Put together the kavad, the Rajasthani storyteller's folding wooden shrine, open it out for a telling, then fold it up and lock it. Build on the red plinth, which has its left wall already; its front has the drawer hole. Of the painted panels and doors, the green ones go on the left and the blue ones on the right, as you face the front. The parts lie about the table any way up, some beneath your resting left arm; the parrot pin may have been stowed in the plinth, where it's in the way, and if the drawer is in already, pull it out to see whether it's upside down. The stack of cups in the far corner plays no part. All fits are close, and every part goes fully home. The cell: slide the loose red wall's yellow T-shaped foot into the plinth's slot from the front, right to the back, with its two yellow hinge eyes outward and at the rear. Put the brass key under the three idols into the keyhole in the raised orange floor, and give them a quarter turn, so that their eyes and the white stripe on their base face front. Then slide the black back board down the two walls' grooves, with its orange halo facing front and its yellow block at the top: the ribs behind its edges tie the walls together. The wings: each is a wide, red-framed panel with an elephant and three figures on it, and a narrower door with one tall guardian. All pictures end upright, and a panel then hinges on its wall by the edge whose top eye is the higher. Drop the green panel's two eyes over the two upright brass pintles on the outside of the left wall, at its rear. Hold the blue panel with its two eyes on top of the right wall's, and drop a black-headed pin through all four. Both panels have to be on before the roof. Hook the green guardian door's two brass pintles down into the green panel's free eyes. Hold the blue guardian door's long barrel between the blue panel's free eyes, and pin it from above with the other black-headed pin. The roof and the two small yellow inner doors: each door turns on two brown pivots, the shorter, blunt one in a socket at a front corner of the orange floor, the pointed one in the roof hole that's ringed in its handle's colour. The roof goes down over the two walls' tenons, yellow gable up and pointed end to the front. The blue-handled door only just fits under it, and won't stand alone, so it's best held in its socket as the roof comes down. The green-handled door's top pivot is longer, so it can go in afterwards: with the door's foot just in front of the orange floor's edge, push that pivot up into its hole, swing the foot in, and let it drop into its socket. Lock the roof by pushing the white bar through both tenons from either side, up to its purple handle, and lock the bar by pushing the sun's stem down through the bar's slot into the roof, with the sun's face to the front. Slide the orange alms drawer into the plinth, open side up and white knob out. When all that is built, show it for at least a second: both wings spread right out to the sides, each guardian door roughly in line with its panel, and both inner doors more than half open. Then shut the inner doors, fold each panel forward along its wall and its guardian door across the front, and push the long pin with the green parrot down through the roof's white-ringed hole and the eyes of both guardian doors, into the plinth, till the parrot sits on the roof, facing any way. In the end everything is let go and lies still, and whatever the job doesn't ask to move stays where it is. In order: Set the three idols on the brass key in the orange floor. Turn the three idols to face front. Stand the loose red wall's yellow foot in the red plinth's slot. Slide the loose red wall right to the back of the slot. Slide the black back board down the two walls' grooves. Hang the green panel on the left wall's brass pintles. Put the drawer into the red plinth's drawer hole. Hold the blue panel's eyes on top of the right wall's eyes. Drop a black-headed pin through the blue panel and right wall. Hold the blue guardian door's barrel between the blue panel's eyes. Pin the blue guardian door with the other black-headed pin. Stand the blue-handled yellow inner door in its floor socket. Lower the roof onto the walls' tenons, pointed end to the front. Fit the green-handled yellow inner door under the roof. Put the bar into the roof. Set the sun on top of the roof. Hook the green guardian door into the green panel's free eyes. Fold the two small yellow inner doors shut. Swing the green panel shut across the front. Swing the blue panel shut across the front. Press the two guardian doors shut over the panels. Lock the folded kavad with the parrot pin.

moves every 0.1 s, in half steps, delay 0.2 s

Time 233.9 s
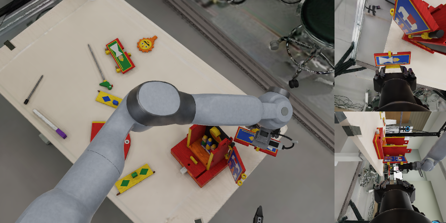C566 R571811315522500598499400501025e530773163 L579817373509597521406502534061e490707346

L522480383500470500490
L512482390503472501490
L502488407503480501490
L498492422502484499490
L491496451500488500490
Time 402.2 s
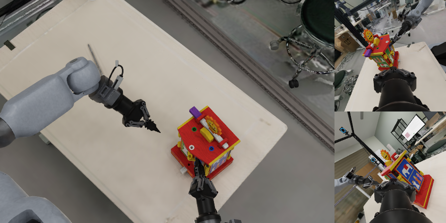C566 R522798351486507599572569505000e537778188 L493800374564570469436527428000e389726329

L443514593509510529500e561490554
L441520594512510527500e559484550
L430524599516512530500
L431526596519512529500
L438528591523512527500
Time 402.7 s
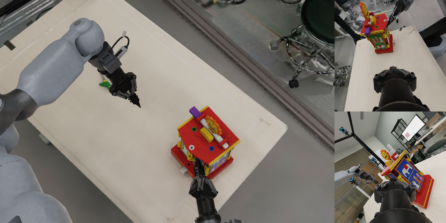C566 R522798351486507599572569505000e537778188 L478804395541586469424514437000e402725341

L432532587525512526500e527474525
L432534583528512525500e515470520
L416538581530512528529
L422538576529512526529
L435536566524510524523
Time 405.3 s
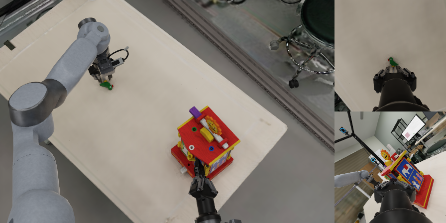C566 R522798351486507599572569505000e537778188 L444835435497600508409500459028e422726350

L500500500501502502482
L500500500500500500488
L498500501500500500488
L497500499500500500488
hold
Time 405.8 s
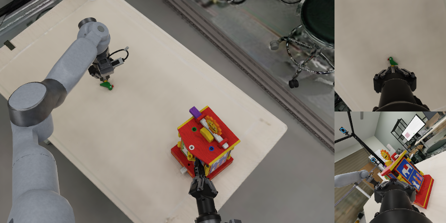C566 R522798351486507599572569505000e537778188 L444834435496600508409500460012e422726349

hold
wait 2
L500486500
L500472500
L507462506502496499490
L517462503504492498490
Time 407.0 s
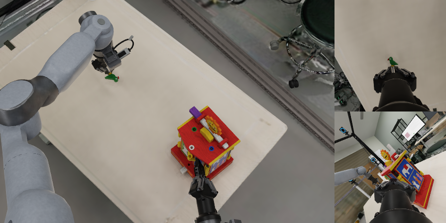C566 R522798351486507599572569505000e537778188 L451822437499599514418507444012e415722349

L596426510509458470490
L591424508505460467490
L594424504501464467490
L590420500497466464490
L592418494493468459490
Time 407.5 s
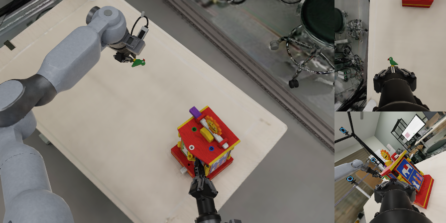C566 R522798351486507599572569505000e537778188 L476802440517596524454529416012e412720348

L582418488488474459490
L575418482484478459490
L568416472480484461490
L564418463480488459490
L558418453478494460490
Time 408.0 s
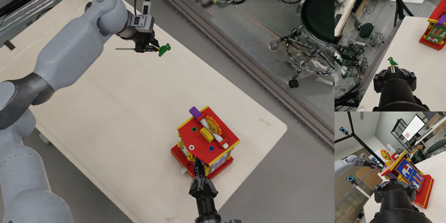C566 R522798351486507599572569505000e537778188 L498782435546587519486528405012e410721347

L550422445477500462490
L545424434477504462490
L538430424477506462490
L530436415478510466490
L526438410481514467490
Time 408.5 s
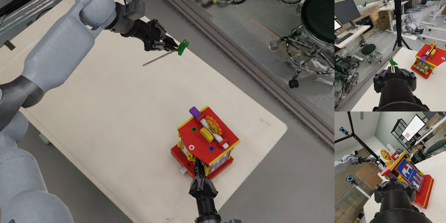C566 R522798351486507599572569505000e537778188 L512761419575566502494510401012e405721344

L521440403484516470490
L516446399487516471490
L515450395490516472490
L512458394490516472490
L510460389492516473490
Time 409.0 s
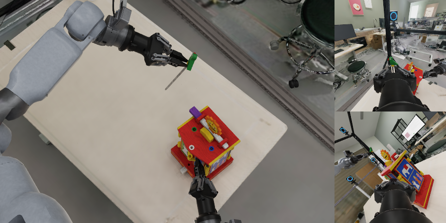C566 R522798351486507599572569505000e537778188 L517746394589542482481499402012e396725336

L508462385493514475490
L507462383496514476490
L505466384496514476490
L504476400498512481490
L503486413500508485490e483526457
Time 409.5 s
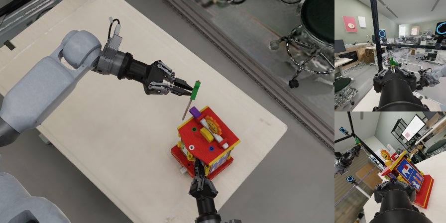C566 R522798351486507599572569505000e537778188 L519736366593519469469499405012e389734324

L502498440500506489490
L501510458499504494490
L501518482
L499526494
L500518500
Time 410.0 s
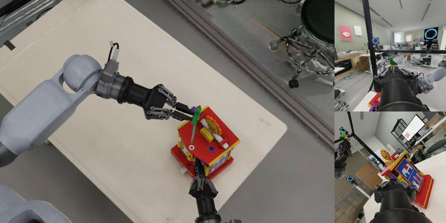C566 R522798351486507599572569505000e537778188 L520736352593511464464501407012e387739316

L500510500
hold
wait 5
L499506503
L499512503
L500514500
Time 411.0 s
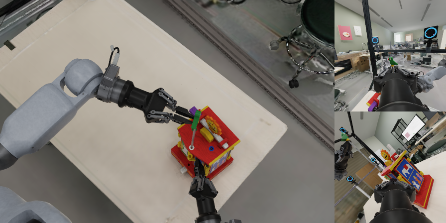C566 R522798351486507599572569505000e537778188 L520739352593511465464501407012e387741315

L500512500499500498490
L500510500
L498508501
L496504502
L495504502
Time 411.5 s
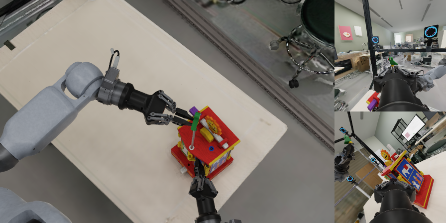C566 R522798351486507599572569505000e537778188 L520742352593510465464501407012e387741315

L499504503
L503502503e497490508
L504500500e497488508
L503500497
L498500495
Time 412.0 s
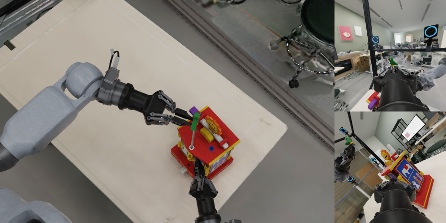C566 R522798351486507599572569505000e537778188 L520742353593510465464502407012e387741315

L495498493
L496498500
L495498504
L499502503
L504506500
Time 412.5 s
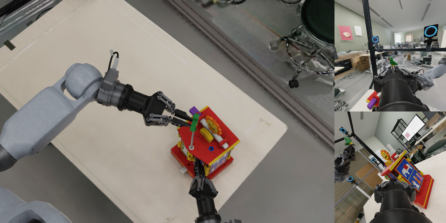C566 R522798351486507599572569505000e537778188 L519743352593510465464501407012e386740315

L504506500
hold
hold
hold
L503518501
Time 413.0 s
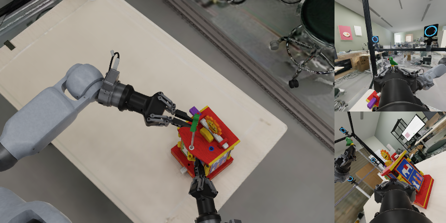C566 R522798351486507599572569505000e537778188 L519744352593510465464501407012e387741315

L503538501498500501490
L503548501
L503548501497500503490
L503548501
L503546501
L500528500
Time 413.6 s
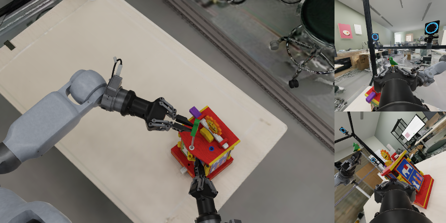C566 R522798351486507599572569505000e537778188 L520755353593511464464500407012e388743314

L500514500
L500510500
L500512500
L498512501e497494503
L497512499e497494503
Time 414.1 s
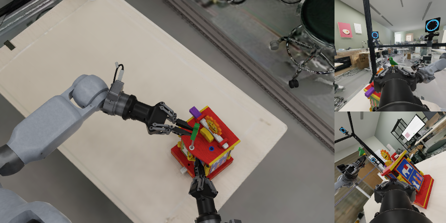C566 R522798351486507599572569505000e537778188 L520760353593511465464499407012e389744314

L497514499
L499514498502500499490
L499514498
L499510498
L498508501
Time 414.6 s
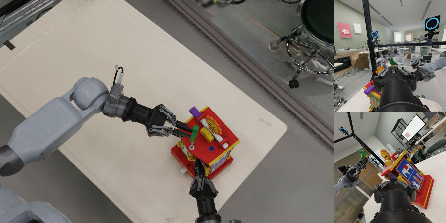C566 R522798351486507599572569505000e537778188 L520762352593511464464501407012e389744314

L498508501
L500510500
L500510500
L500508500
L500508500
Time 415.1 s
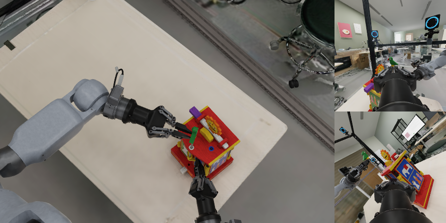C566 R522798351486507599572569505000e537778188 L520765352593511465464501407012e389745313

L500510500
L499506498e498494505
Le495492504
hold
hold
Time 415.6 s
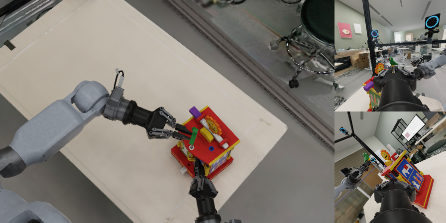C566 R522798351486507599572569505000e537778188 L520767352593511465464501407012e390745313

hold
L500528500499500498490
L500548500
L500544500
L501532502
L501532502
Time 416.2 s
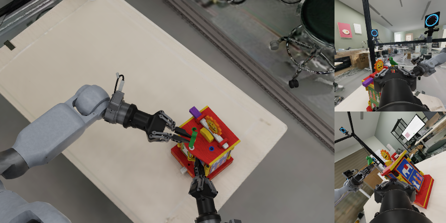C566 R522798351486507599572569505000e537778188 L520773352593510465464501407012e391747313

L501532502
L501526502
L501520502e505498511
L501510502e501492513
L501508502
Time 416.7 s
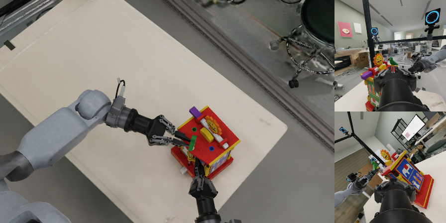C566 R522798351486507599572569505000e537778188 L520780352593510465464501407012e393749313

L501508502
L501510502
L500510500
L500510500
L501510502e504496509
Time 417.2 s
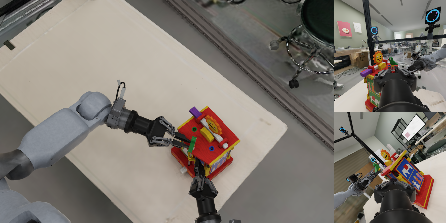C566 R522798351486507599572569505000e537778188 L520782352593510465464501407012e393748314

L501508502e502494510
hold
hold
hold
R496500491 L501498502499502498514
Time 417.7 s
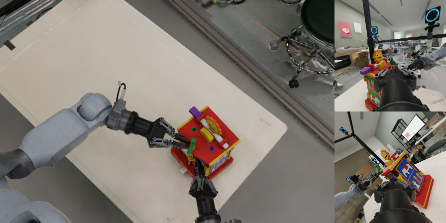C566 R522798351486507599572569505000e537778187 L520784352593510465464501407012e394748315

R492500482 L500498500499502498512
R485500472 L501498502500500500510
R478498466
R480498470e512494473 L487498506
R484498479e516492482 L472496510
R490498491 L456484519
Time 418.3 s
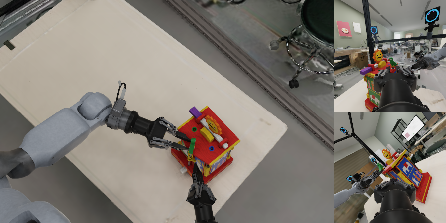C566 R520799344487507599572570505000e537777182 L519784352593510463463501407023e393747315

R493496499 L449474523e467458510
R498496501 L442464526e463448514
L439464525
L455472518
L471480513
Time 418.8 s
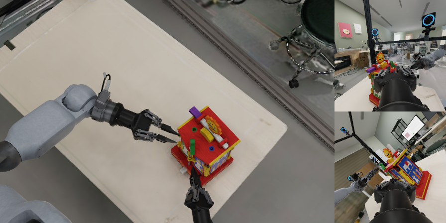C566 R519799343486507599572569505000e539776181 L506777357593510463463500407023e387739317

Re514496502 L485490505e488476508
Re514496502 L495494504e492482508
hold
hold
hold
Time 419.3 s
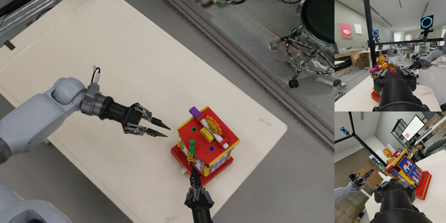C566 R519798343486507599572569505000e540776181 L502774359593510464463501407023e384734318

hold
hold
hold
hold
hold
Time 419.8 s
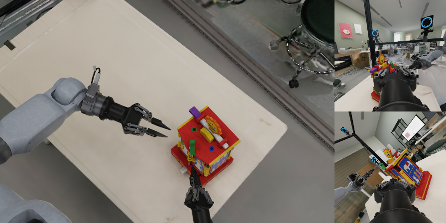C566 R519798343486507599572569505000e540776181 L502774359593510464463501407023e384734318

hold
hold
hold
hold
hold
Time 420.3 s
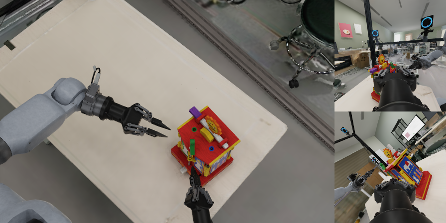C566 R519798343486507599572569505000e540776181 L502774359593510464463501407023e384734318

hold
hold
hold
hold
hold
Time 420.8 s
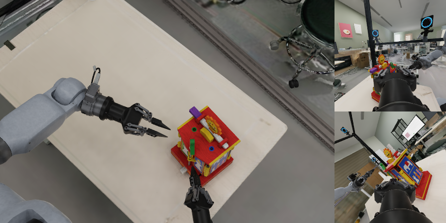C566 R519798343486507599572569505000e540776181 L502774359593510464463501407023e384734318

done
